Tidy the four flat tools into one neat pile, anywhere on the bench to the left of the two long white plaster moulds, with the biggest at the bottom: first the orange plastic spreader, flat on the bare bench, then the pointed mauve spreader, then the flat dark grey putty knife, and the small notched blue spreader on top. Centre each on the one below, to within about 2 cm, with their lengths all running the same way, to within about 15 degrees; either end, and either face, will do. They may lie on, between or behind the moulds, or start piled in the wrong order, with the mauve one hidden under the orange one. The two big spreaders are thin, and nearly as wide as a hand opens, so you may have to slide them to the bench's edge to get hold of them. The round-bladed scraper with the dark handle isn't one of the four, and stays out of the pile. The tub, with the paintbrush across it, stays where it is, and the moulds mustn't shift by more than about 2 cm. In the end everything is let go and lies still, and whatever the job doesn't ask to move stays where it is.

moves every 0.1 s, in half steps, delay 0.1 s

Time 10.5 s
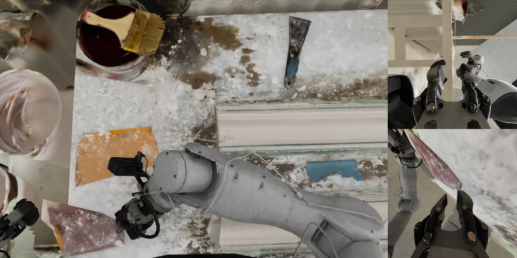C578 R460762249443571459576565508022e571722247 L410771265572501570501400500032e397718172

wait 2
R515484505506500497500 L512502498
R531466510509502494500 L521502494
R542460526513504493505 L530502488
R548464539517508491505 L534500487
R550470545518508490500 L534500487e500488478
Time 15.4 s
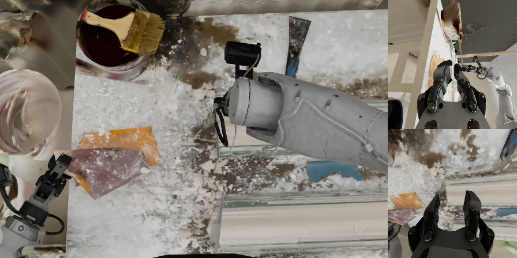C578 R525751317492596526599511491057e583644263 L434755291544512589519402504004e413720160

R538506537503504495500 L522500528502480508497e553520502
R543510544503504495500 L516510529498472511497
R540510537503506495500 L518504521499482506497
R538512535501506496500 L514504509500494502497
R545514544501506494500 L505512503
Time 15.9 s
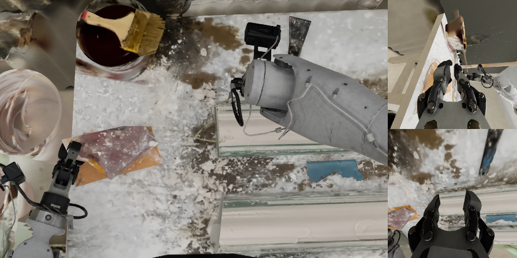C578 R535752327497596529599507486057e583645263 L437757298526515595526404508004e424724161

R540512537503504493500 L504514501
R537512533503504495500 L504510501
R543514543503506495500 L504506501
R539512535501506496500 L504506499
R537518533501504496500 L504514499487498498516
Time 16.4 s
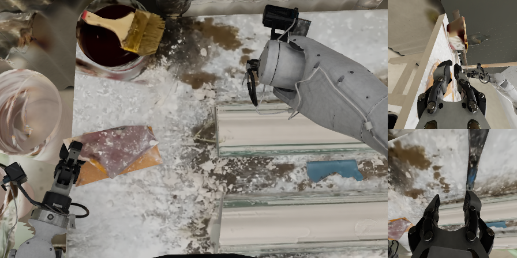C578 R545754338503595531598503482057e581648265 L437759298526515596526404508004e424725161

R543524541501502496500 L502520502475494499516
R537522532501504496500 L506508501482496500511
R535528532 L509502502482498500521
R538536537502502498500 L507510503475496499520
R538532529 L507500507484498499512
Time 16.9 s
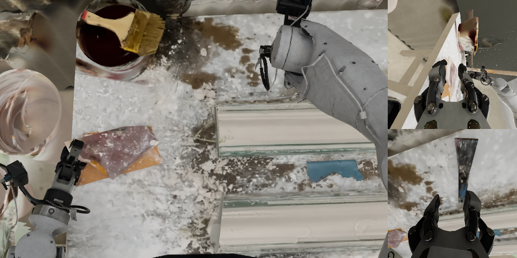C578 R554759347505594533598501480057e579654267 L436763298521533592525407528030e425725161

R531538524 L505500505482498500500
R533546532 L502508502475498499500
R531542522 L503500506484500499500
R516524507 L501500504480498500500
R502510500 L500504502471498500500
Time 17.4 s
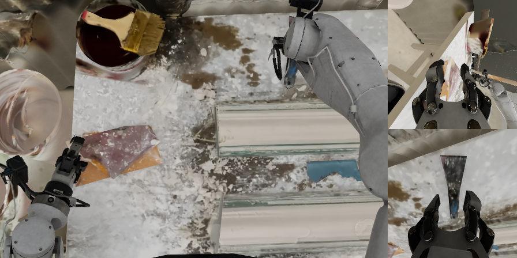C578 R562767354507594533598501479057e576663269 L436766298519551584523415546037e424726165

R500504498 L501500496469498500500
R500504498 L500498488469498500500
R500504498 L498498480469500498500
R500504498 L497498474469500498500
L489492463482500502500
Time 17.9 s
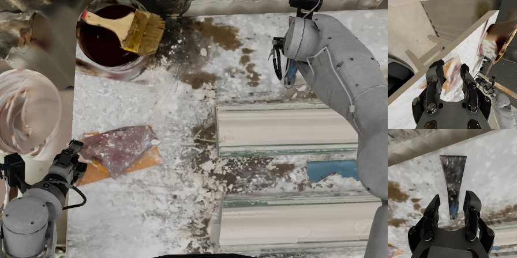C578 R562767354507594533598500479057e575664270 L435767293518573566521432570037e421729172

L485486454e559500466
L475480464e542498473
L464470485
L446464492
L444460495
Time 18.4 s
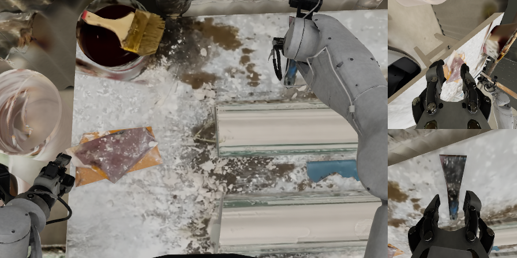C578 R562767354507594533598500479057e575664270 L429762285518577561522436574037e427729169

L446462496
L469476500
L475482499
L475482497
L471482498
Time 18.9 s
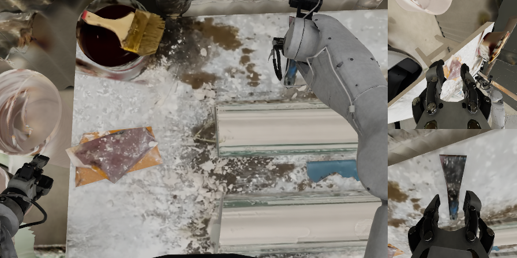C578 R562767354507594533598500479057e575664270 L419755284518577561522436574037e427730171

L477486498
L484488499
L486490501
L488490500
L488492500
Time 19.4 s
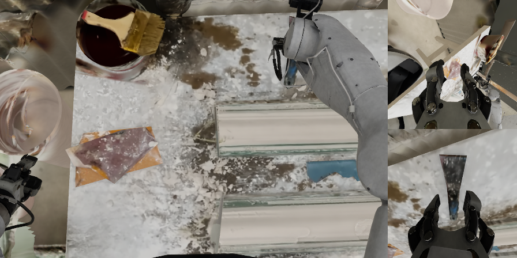C578 R562767354507594533598500479057e575664270 L415752283518577562522436574037e425730173

L488492500
L487492498
L492496500
hold
hold
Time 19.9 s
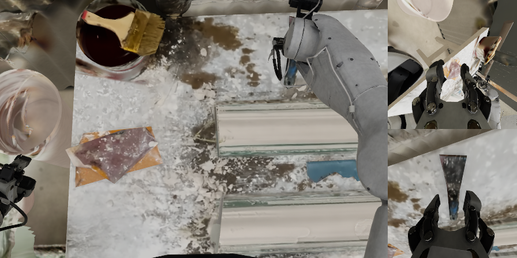C578 R562767354507594533598500479057e575664270 L412751283517577562522436574037e424730173

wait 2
R502504498500500498500
R503508495
R505512493
R504512491
R507510493
R505508495
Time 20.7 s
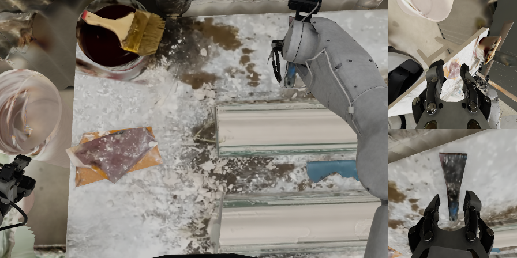C578 R562769354507594533598500479057e575665270 L412751283517577562522436574037e424730174

R506508497
R504506497
R504506499
R504506499
R502506498
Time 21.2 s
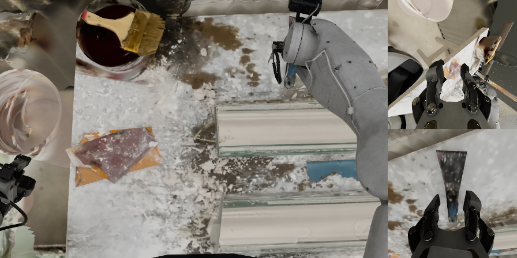C578 R562770353507594533598500479057e576666270 L412751283517577562522436574037e424730174

R502506498
R502506500
R500500500
R500500500
hold
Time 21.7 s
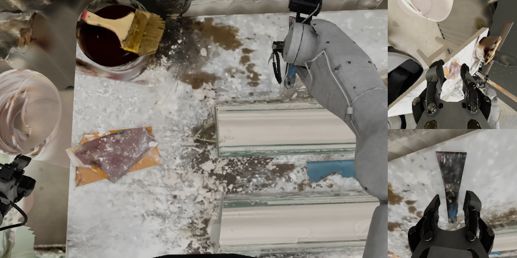C578 R562771354507594533598500479057e575666270 L412751283517577562522436574037e424730174

hold
R502502498500500500472
R502502498500500500472
R502502498500500500483
R500502498500500500492
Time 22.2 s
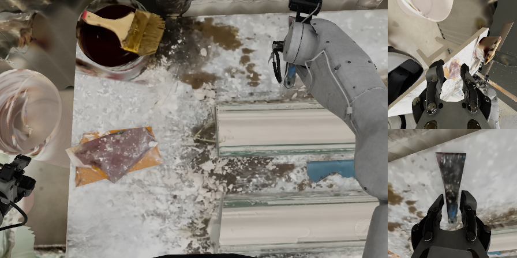C578 R562771354508594534598500479038e575666270 L412751283517577562522436574037e424730174

R500502498500500500492
R500502498500500500492
R500492498
R500482498
R493458497
R489440496
R490456500
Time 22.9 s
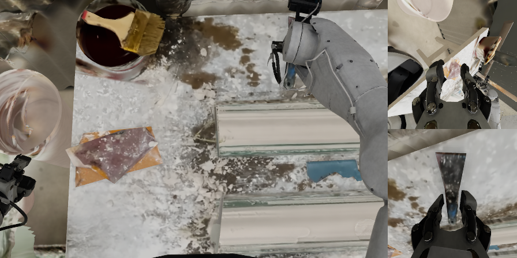C578 R561767352508594533598499479039e576663269 L412751283517577562522436574037e424730174

R497480505
R501494504
R501494504
R501494504
R501494504
R501496504
R500496502
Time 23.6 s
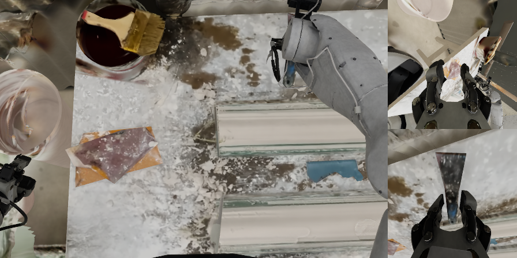C578 R560763352508594533598499479039e577659269 L412751283517577562522436574037e424730174

hold
hold
hold
hold
R482490489500492500490
R463480479500482500490
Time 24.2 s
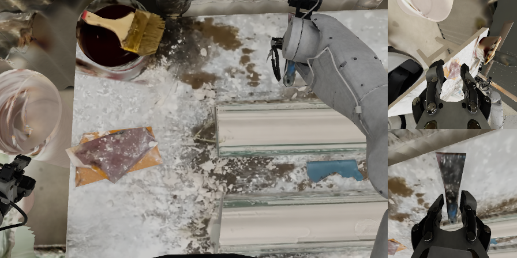C578 R560762352507594534598500480039e577658269 L412751283517577562522436574037e424730174

R448474472500474500490
R443476468500470500490
R457484476500476500490
R456488474500474500490
R445490468500466498490
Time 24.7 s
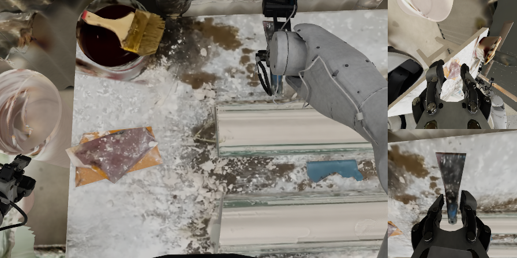C578 R547757345499594534600500501038e578651267 L412751283517577562522436574037e424730174

R460494475500476498490
R461498477500476500490e506496497
R450498471500468500490e504496497
R433500460498462500490
R435500460500462500490
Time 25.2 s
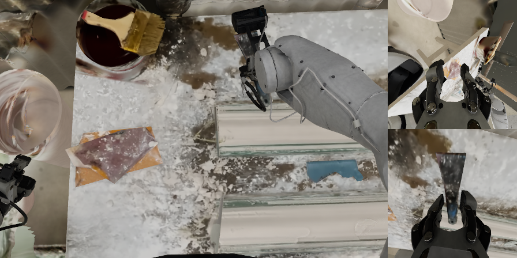C578 R535756338490594533596500528038e577648266 L412751283517577562522436574037e424730174

R436500464500462500490
R436500464500462498490
R436498464500462498490
R435498462500460500490e488502502
R438500463500462500490e491506504
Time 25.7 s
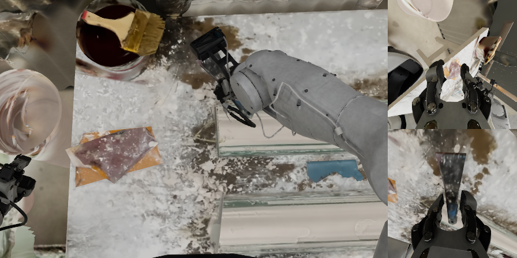C578 R518756329480594528581500559038e572646267 L412751283517577562522436574037e424730174

R435504460498462500490
R435506458498462500490
R435504460500462500490
R437504459500462498490
R435504460500462498490
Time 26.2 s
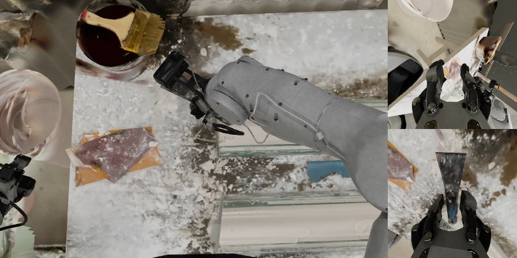C578 R502756319472594520556500583038e567646267 L412751283517577562522436574037e424730174

R435504462500462500490e475514507
R438502463500462500490e477518507
R437502461498462500490
R435502462500462500490
R436504464500462500490
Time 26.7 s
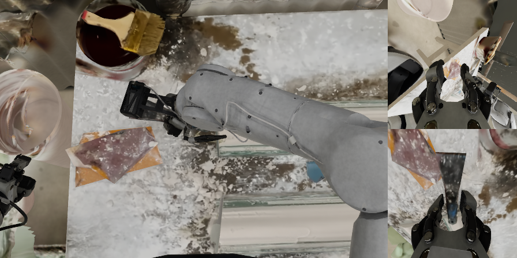C578 R486755309467594509525500597038e559648269 L412751283517577562522436574037e424730174

R435504462500462500490
R436508464500464500490
R436510464500464500490e460532502
R459510477500478500490e478526502
R459514476500480500490
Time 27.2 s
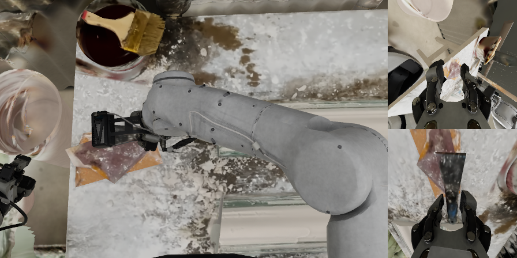C578 R471756301466594498493500600038e548652269 L412751283517577562522436574037e424730174

R456518472500474498490
R453516468498476500490
R463516479500482500490e480534502
R472518483500486500490e486536503
R474516481498488500490
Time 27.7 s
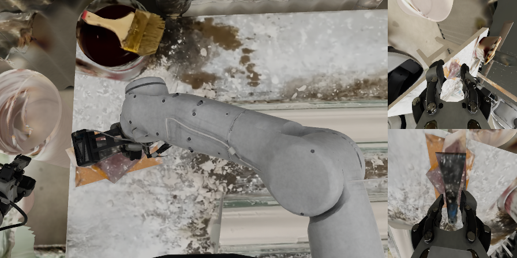C578 R462760295467594492475499597038e541658269 L412751283517577562522436574037e424730174

R479514486500490500490
R482510489500492500490
R488510490500494500490e498524502
R489510494500494500490e502526502
R488508492
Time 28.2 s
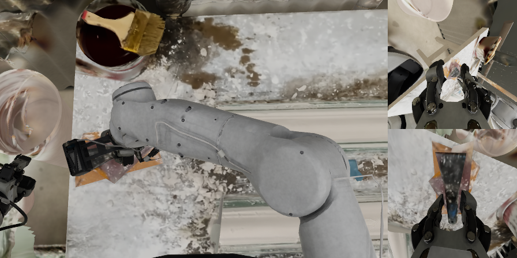C578 R457762292468594490467499595038e539663268 L412751283517577562522436574037e424730174

R490508492500496500490
R490508490500494500490
R493506493
R498504498e504518501
Re507516503
